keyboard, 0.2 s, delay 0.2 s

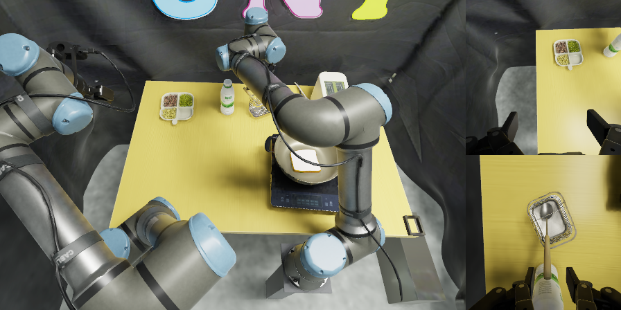R 89 855 880, 1 100 0, 3 0 -100, 44. L -385 617 559, 1 88 48, 100 0 -2, 88. Camera 1035, 2 85 52, 100 -3 0

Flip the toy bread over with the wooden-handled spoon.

R> d1 f1 s1 x3
